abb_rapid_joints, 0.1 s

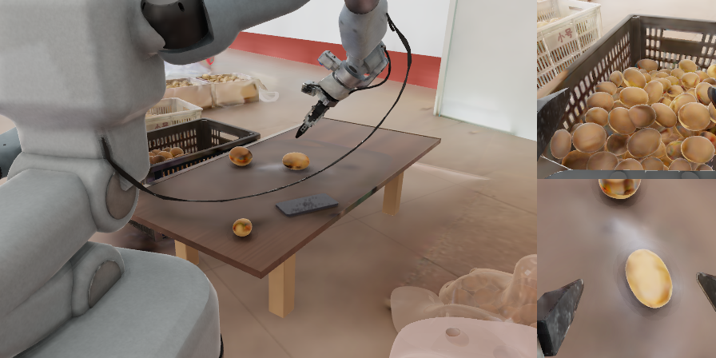R joints -121 -35 50 73 66 18 -52, 530 -343 137, 20 57 -80, 98 -18 12, 88. L joints 79 -77 -33 -115 -10 25 5, 538 225 113, 95 -12 -28, -13 -99 -3, 101. Camera -730 -544 514, 90 22 -39, 23 -97 0
T_ROB_R: MoveAbsJ [-121.2,-35.4,50.5,73.2,66.4,18.1,-52.5], vmax, fine, tool0;
T_ROB_R: g_MoveTo 88.3;
T_ROB_L: MoveAbsJ [78.5,-77.1,-32.6,-115.0,-9.7,24.5,4.7], vmax, fine, tool0;
T_ROB_L: g_MoveTo 101.4;

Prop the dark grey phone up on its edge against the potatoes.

T_ROB_R: MoveAbsJ [-129.2,-43.6,53.0,62.3,67.1,22.3,-59.0], vmax, fine, tool0;
T_ROB_R: g_MoveTo 87.8;
